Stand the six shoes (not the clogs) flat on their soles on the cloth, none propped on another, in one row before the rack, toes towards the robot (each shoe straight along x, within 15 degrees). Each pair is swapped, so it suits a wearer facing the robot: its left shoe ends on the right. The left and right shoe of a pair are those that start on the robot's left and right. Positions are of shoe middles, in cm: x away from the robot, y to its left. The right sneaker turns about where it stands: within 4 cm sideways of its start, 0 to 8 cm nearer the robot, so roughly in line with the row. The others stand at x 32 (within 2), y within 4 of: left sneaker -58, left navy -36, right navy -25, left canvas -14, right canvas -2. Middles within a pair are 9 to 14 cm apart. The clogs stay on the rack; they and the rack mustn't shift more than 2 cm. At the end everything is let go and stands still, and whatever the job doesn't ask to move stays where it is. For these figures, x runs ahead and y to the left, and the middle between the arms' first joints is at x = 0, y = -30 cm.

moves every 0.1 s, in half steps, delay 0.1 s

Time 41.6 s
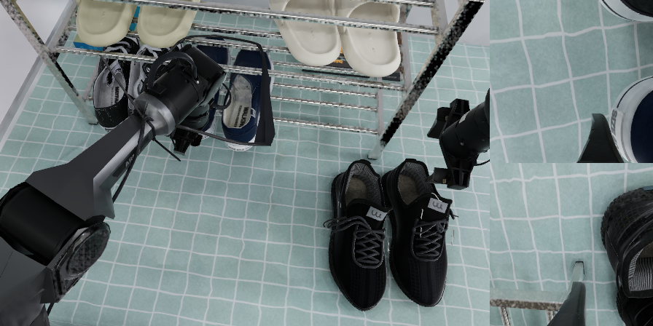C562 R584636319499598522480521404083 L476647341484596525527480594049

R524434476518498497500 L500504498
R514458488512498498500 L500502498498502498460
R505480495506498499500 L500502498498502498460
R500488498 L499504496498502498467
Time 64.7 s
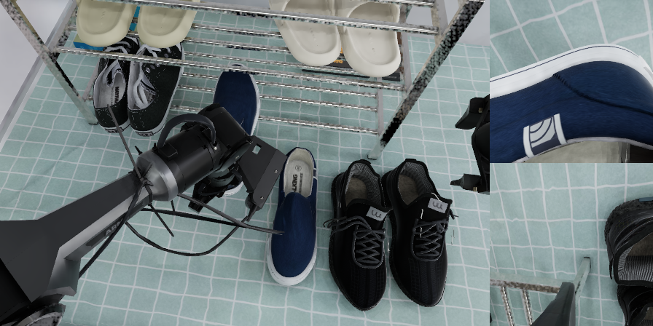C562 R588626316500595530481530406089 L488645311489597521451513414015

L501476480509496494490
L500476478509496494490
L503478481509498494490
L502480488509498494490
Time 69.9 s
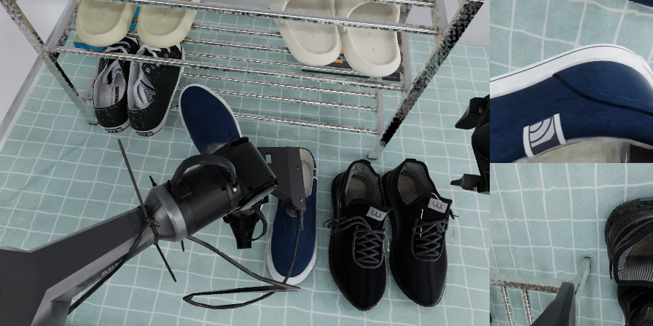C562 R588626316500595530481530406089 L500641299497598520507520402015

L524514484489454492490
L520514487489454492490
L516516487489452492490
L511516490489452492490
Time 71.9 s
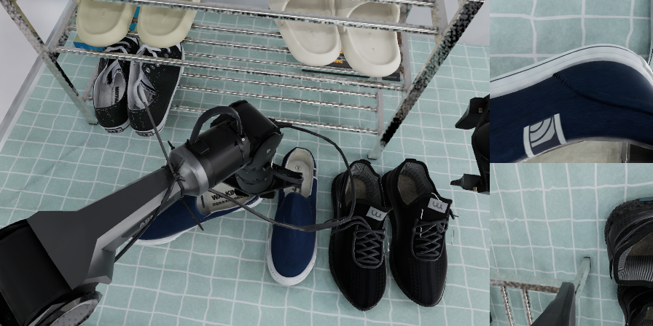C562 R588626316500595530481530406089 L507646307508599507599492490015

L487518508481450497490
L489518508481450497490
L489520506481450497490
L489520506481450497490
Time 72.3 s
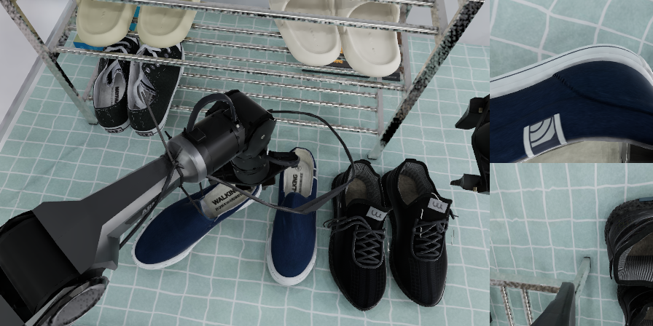C562 R588626316500595530481530406089 L507647311511599505598488519015

L491520508481450497490
L491520508481450495490
L491522508479450495490
L491524508479450495490
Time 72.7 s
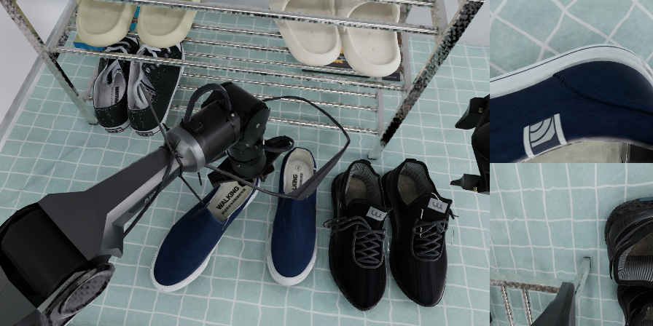C562 R588626316500595530481530406089 L506649315513599504588487546015

L491524510479450495490
L493524509481452495490
L493524509481452495490
L495528509483456495490
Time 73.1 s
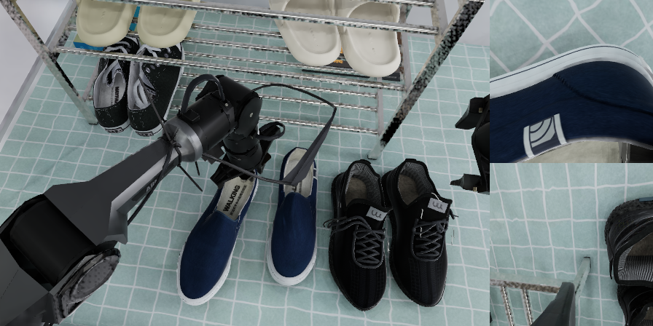C562 R588626316500595530481530406089 L505651319515599503572487569015

L496530511483460495490
L498534512485466496490
L498538514487472496490
L501536516488482498490
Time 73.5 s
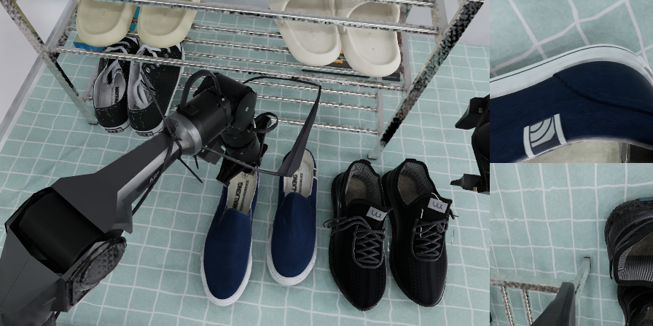C562 R588626316500595530481530406089 L505654324518598504555487583015

L501532518489490498490
L501528518489496498490
L501528518490498500490
L501528516490500500490
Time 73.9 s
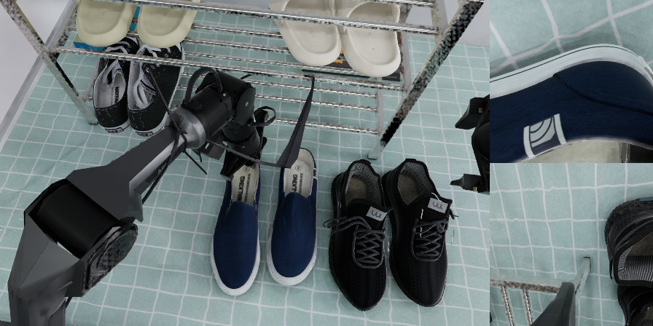C562 R588626316500595530481530406089 L506658330519598505549486586015

L502528514490500500490
L500526510490502500490
L501530506492502501490
L502532502492502501490
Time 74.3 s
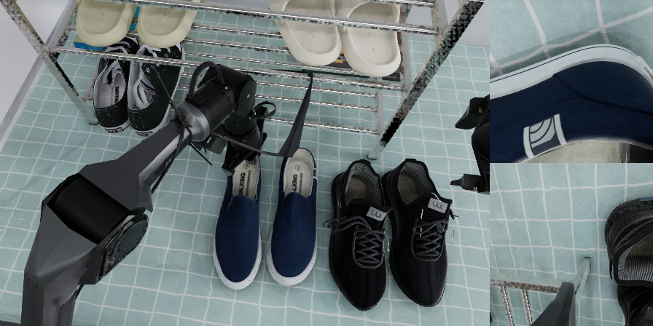C562 R588626316500595530481530406089 L506660332518598502548489587015

L502536500494502501490
L504540499494502501490
L504542499494502501490
L504548499494502503490
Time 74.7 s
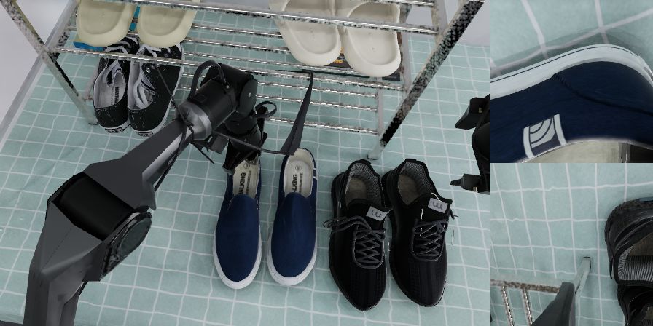C562 R588626316500595530481530406089 L506660332518598501548491587015

L502546502494502503490
L502542500494502501490
L502538498494502501490
L502536498494502501531
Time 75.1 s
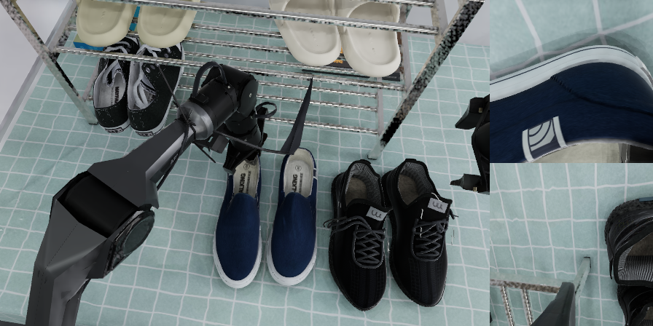C562 R588626316500595530481530406089 L506662333517599500548491587015

L502534498494502501531
L501532494494502501524
L496526488492502501505
L496524487492502503500
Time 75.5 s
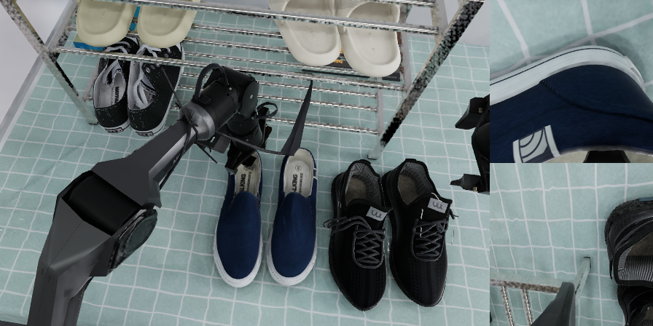C562 R588626316500595530481530406089 L507664335518598502548489587045

L493524483490502504500
L493526483490502504500
L493526481490502504500
L493526481488502504500
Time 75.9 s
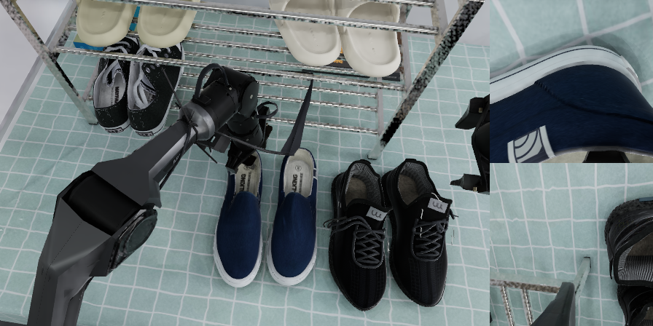C562 R588626316500595530481530406089 L508663335519598503548488587045

L493526481488502504500
L493524481488502504500
L493524481488502504500
L491526481488502504500
L491526481488502504500
L491524481488502504500
L491526481488502504500
L491526481488502504500
L491524481489502506500
L491524481488502504500
L491526481488502504500
L490516477502502502500
L488508476514500502500
L490486473526498500500
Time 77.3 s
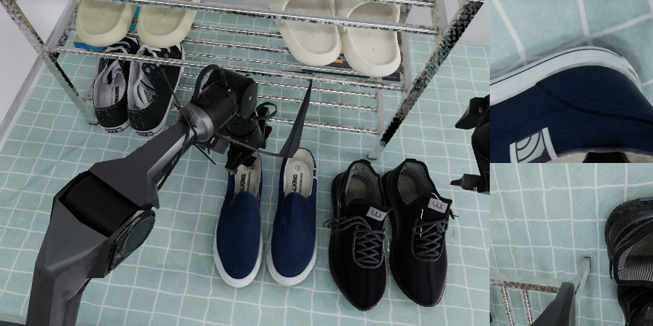C562 R588626316500595530481530406089 L507663335519598505548486587045

L490468475532498499500
L487442470532498499500
L482424464532498499500
L464426467524494500500
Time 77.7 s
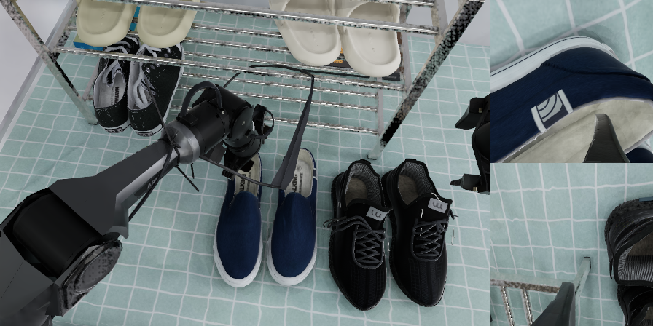C562 R588626316500595530481530406089 L506653332522594527546466582045

L449436474516490501500
L428458483507484505500
L417472487499480506500
L408486495493478505500
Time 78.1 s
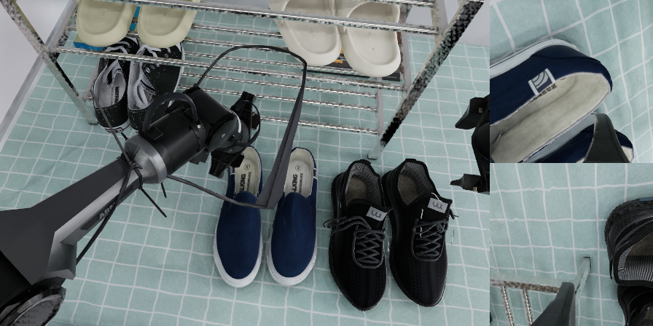C562 R588626316500595530481530406089 L500638330523588541540453579045

L400496496487476506500
L418510493485482507500
L420516493481480507500
L416516494479478506500
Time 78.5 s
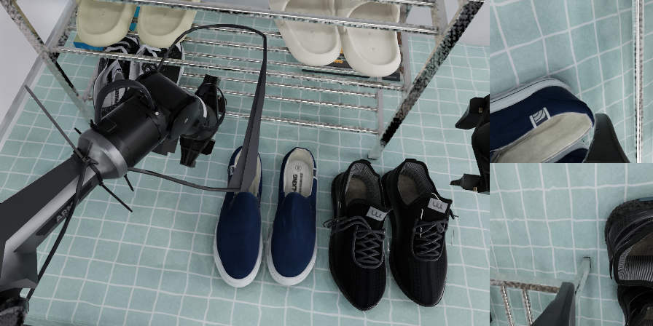C562 R588626316500595530481530406089 L487632333517588545530452583045

L424516492481480505500
L422512497480480503500
L419508499482480501500
L425510498482480501500
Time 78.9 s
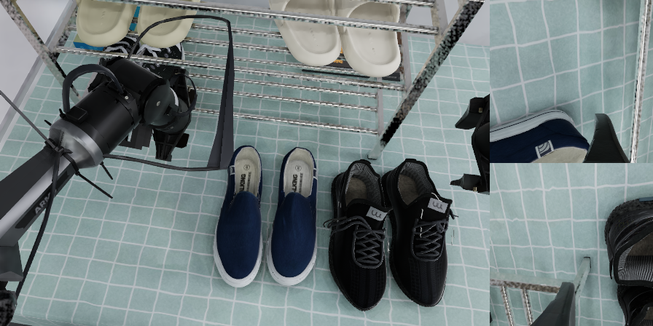C562 R588626316500595530481530406089 L474631335511590542520457588045

L421510499480480501500
L419510499480480503500
L423514499480480503500
L421518499478480502505
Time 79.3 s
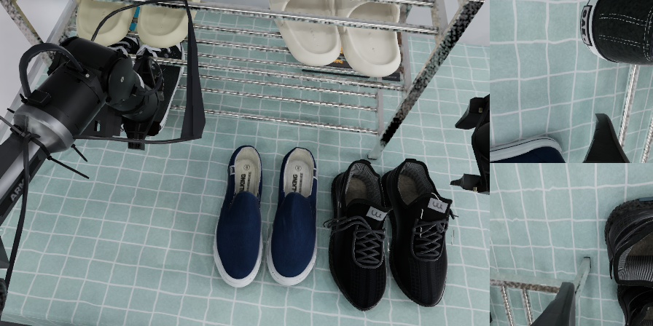C562 R588626316500595530481530406089 L461628338506592540507460591045

L421522501478478502505
L425524500478480502500
L451528496480488501500
L460528492482490501500
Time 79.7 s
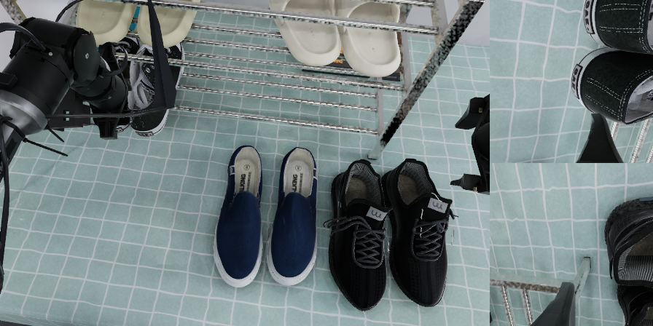C562 R588626316500595530481530406089 L448626341500593536495464593049

L465528494482490501500
L466526493482492501500
L468528491482492499500
L474528490484494499500
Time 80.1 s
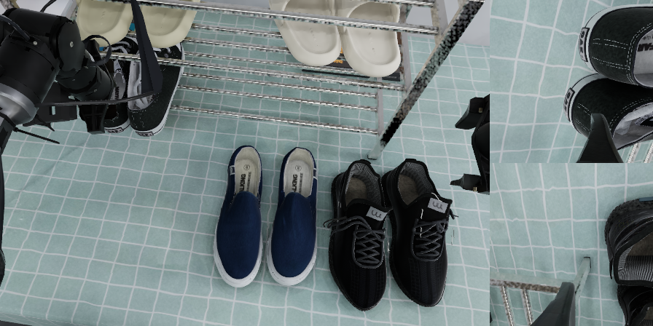C562 R588626316500595530481530406089 L442626342497594534490466593049

L480528489484494499500
L484528490484496501500
L484528488484496501500
L484528488486496498500
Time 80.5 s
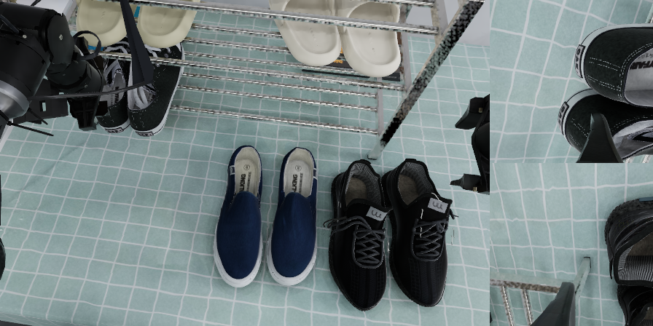C562 R588626316500595530481530406089 L439625343496594533487467593049

L484530488486496498500
L490530487486498498500
L498530486486500498500
L502530486486500498500
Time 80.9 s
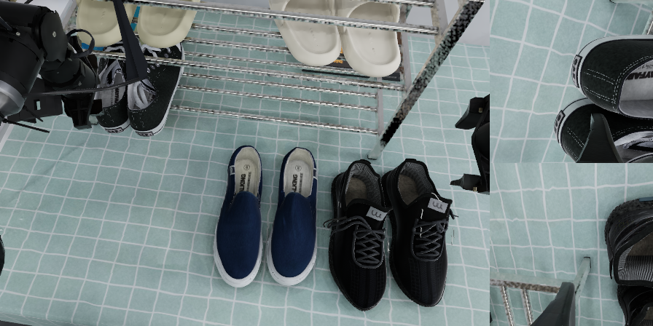C562 R588626316500595530481530406089 L436625344495594533485467593049

L502530486486500498500
L502530486486500498500
L502530486486500498500
L502528486486502498500
L502524488489502498500
L503516491492502499500
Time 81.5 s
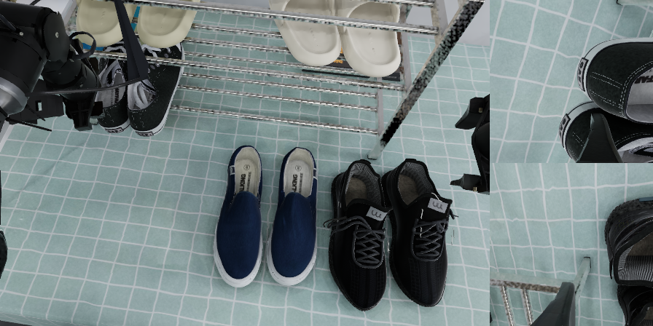C562 R588626316500595530481530406089 L436627343495595530484470594049

L503512493
L501512494
L501510494
L501508496
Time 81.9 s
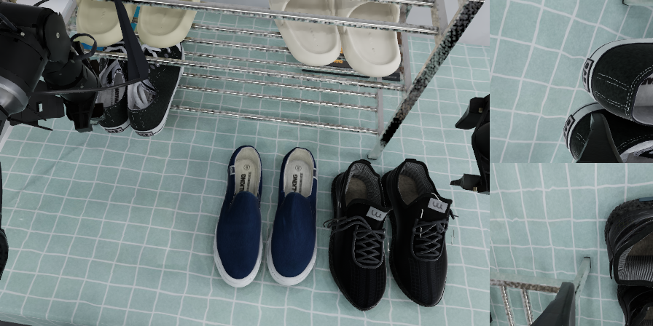C562 R588626316500595530481530407089 L436628343495596528484471594049

L503508495
L503508495
L501508496
L501508496
L501508496
L503508495
L501508496
L501508496
L502536500492502499500
L501562506486502498500
L499578508484502499500
L498584511486502498500
L500580510492502499500
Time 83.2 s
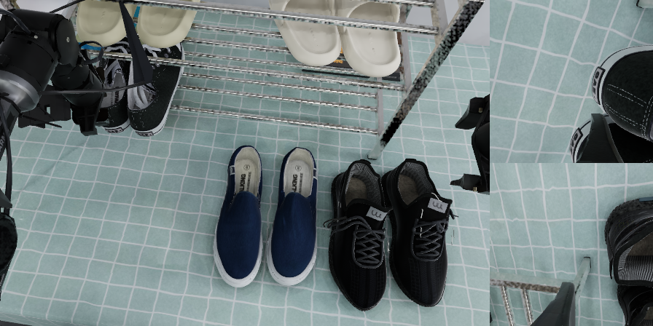C562 R588626316500595530481530407089 L436635344495597523484477596049

L500576510494502499500
L493554505
L488532500
L489516498498502498460
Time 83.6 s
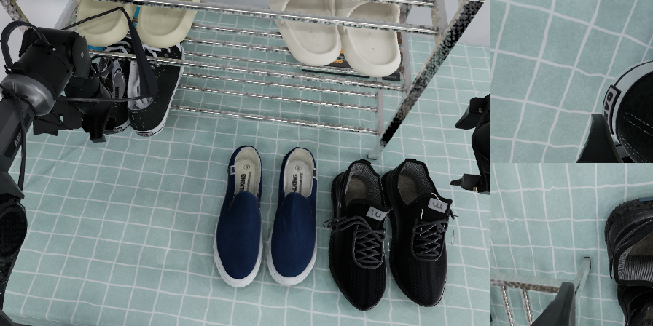C562 R588626316500595530481530407089 L435644346495598521484479596049

L495512495498502498460
L497514492496502499465
L499506496498502500478
L503492506504502499482
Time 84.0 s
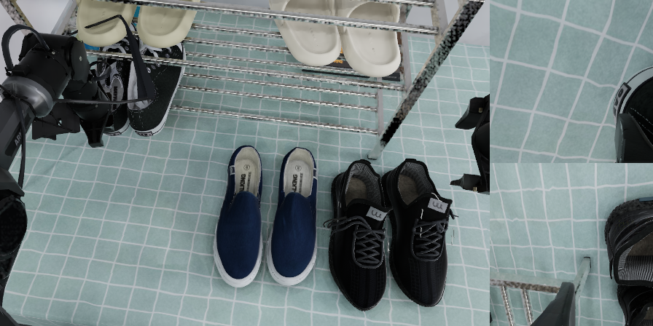C562 R588626316500595530481530407089 L434648344495599517484483597019

L503488508506502499483
L501488508508502499484
L501486508508502499490
L503476493506502499490
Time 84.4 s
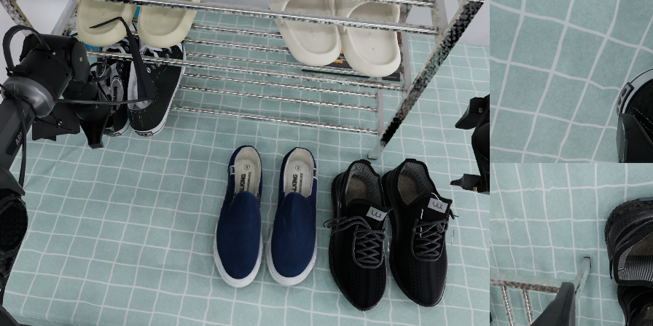C562 R588626316500595530481530407089 L434648344495599516484484597017

L502464477504502497490
L502462449502500498490
L501464431499500496490
L503470443
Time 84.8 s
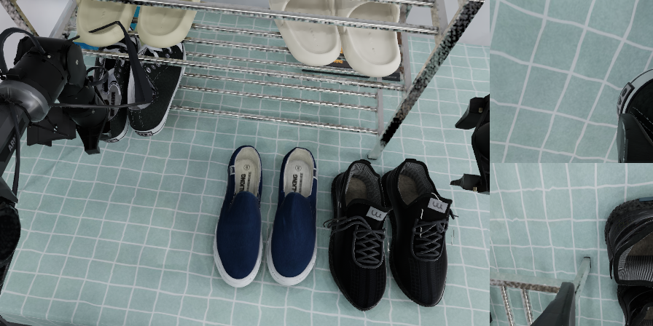C562 R588626316500595530481530407089 L434647338496599512483487598017

L502472441501500496490
L501474435501500494490
L501474445
L500474441501500496490
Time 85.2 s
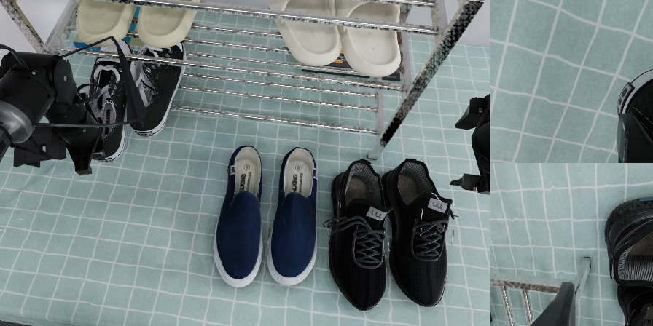C562 R588626316500595530481530407089 L434644326497600508483492598017

L501474443501500496490
L501476443501500496490
L500480464
L501480471504500497490
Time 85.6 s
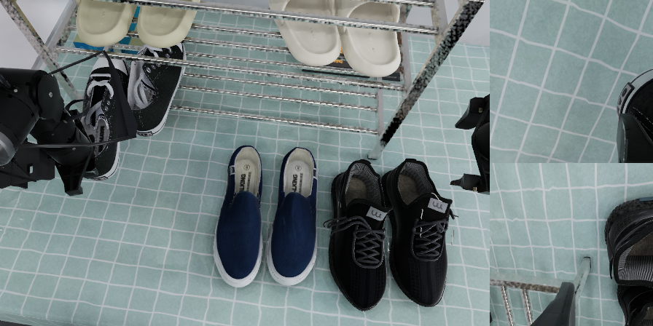C562 R588626316500595530481530407089 L433642316498600505481495598017

L502482475
L502482475504500497490
L502482477
L501484482
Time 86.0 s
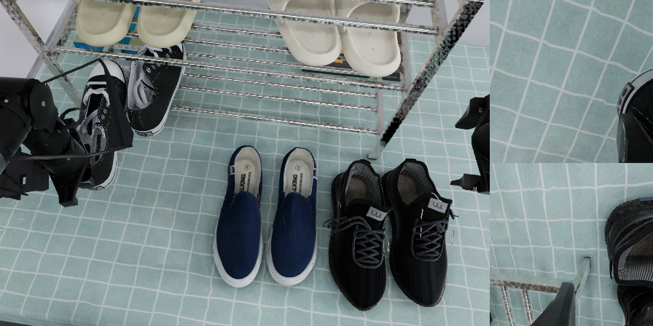C562 R588626316500595530481530407089 L433641311499600503481497598017

L502486486506500497490
L502486488
L502486488504500497490
L502486488
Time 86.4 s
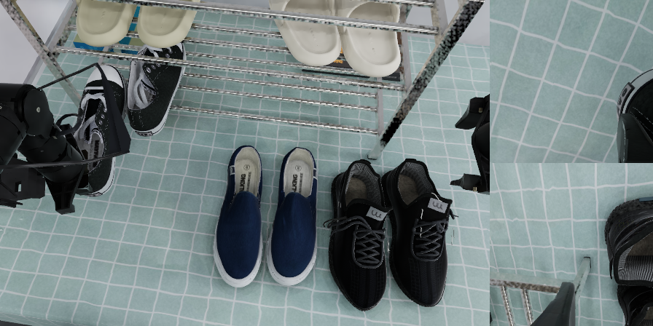C562 R588626316500595530481530407089 L433640308499600502481498598017

L501488492
L502488498506502497490
L502490502506502497490
L503490504508502497490
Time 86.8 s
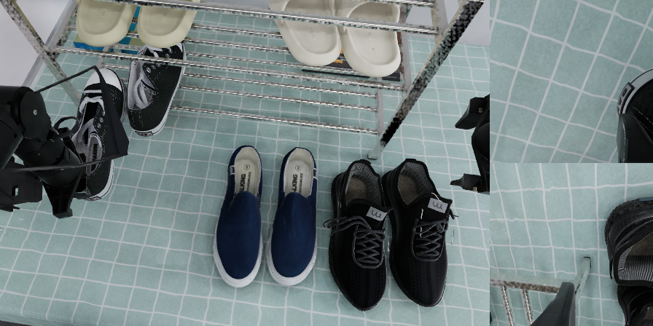C562 R588626316500595530481530407089 L433640306499600501480499598017

L503490504508502499490
L503490504508502499490
L501490506508500499490
L503490508508500499490
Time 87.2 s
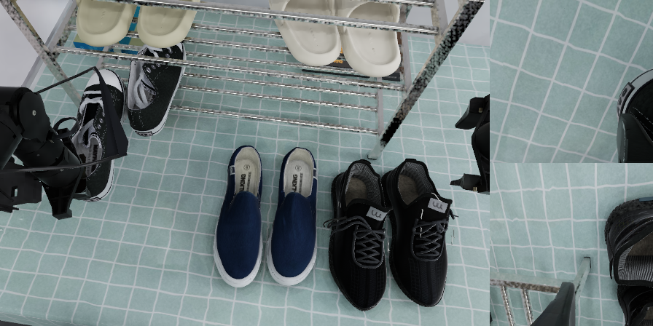C562 R588626316500595530481530407089 L433640306500600501481499598017

L503490508508502499490
L503490508508502499490
L501490506508502499490
L501488508508500499490
L503488508508500499490
L478492489506510499490
L453492473506520501490
L446494468507522503490
L442494465505528503490
L439496461505532505490
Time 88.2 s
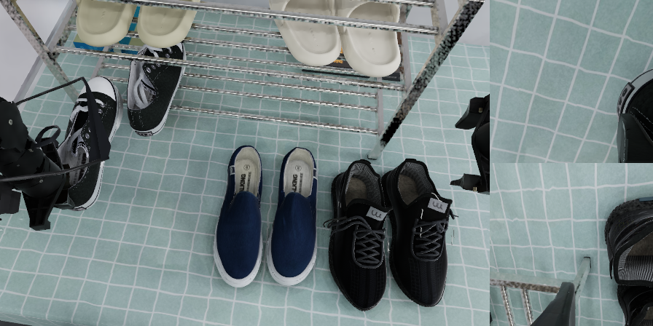C562 R588626316500595530481530407089 L426640301500600500488500599017

L453494473507530505490
L453496471507532505490
L448496468507538505490
L444498465505546505490
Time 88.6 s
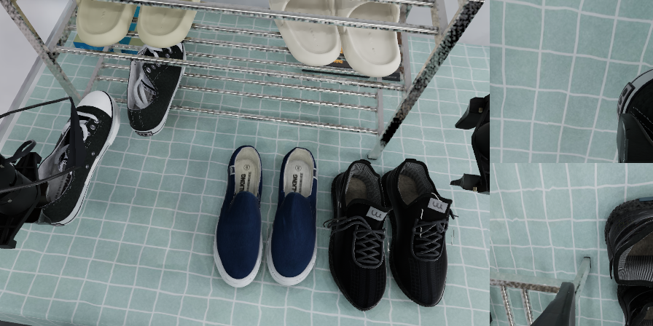C562 R588626316500595530481530407089 L418640294499600498504502600017

L448500466505552505490
L457500475505554505490
L465500482505554505490
L475502494505554505490
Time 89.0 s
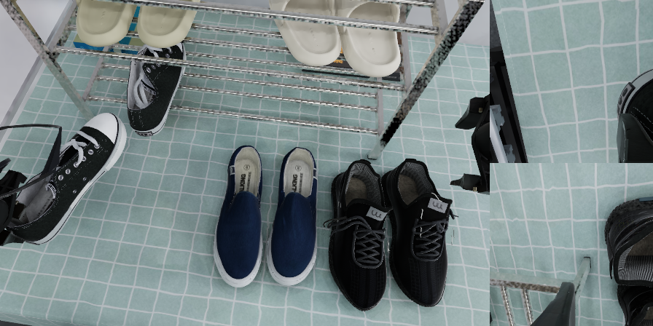C562 R588626316500595530481530407089 L410641287498600497530503595017

L484502503505554505490
L494504513505554503490
L501504520505554503490
L508506525504554501490
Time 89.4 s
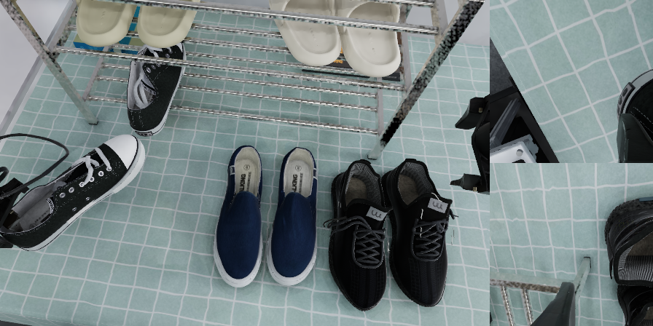C562 R588626316500595530481530407089 L407642286497600498556504583017

L513508530504554501490
L520510535502554502490
L525508540504554499490
L528506544504554499490
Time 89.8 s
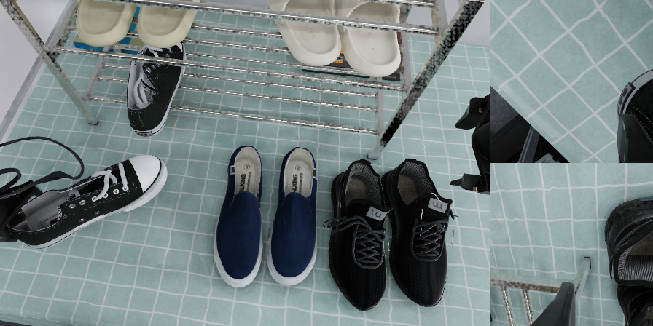C562 R588626316500595530481530407089 L408644289496600498577504563017

L528502548504554499490
L534502549504554499490
L536502549504554499490
L540502548504554499490
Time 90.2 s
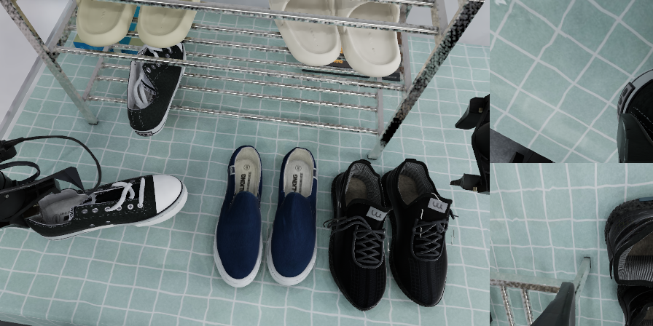C562 R588626316500595530481530407089 L412645296496600499593504538017

L540502548504554499490
L545502549506552499490
L547502549504552497490
L551502548504552497490
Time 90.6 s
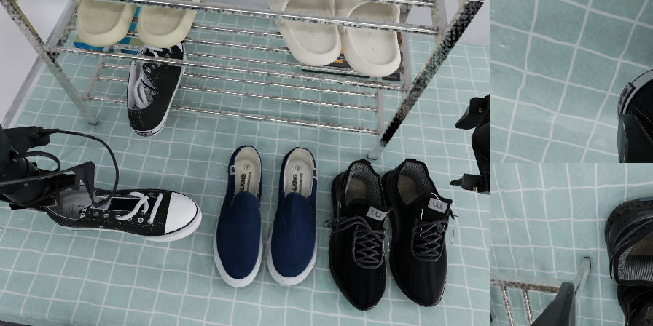C562 R588626316500595530481530407089 L418646303496600500599504509017

L552502546504554497490
L558500545504554497490
L560500545504554497490
L564500544503552495490
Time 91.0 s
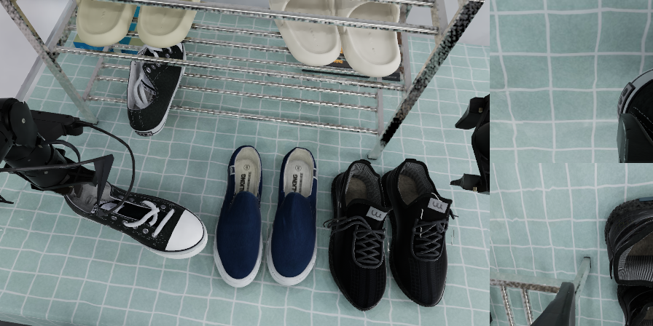C562 R588626316500595530481530407089 L425647310496600502598505480017

L566500542503552495490
L567500540503552495490
L571500539501552496490
L573498537502552498490
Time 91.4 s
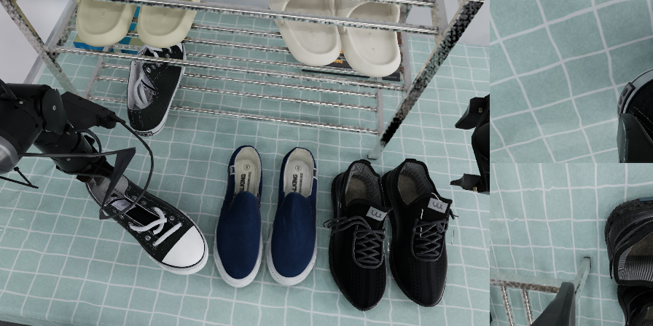C562 R588626316500595530481530407089 L433648317497600504588505453017

L575498536502552498490
L577498534502552498490
L576498532502554498490
L578500528502554498490
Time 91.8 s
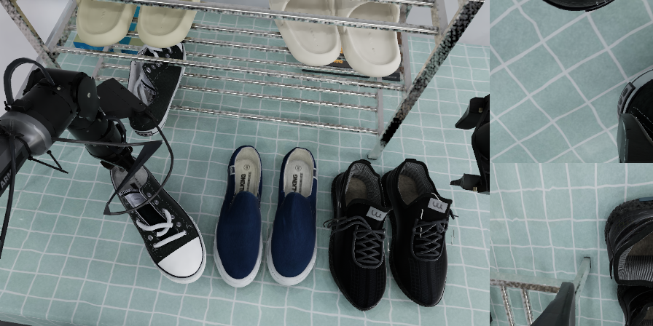C562 R588626316500595530481530407089 L444649325498600507571506430017

L577500524500554498490
L577500522500552498490
L576500520500550498490
L574502518500548498490
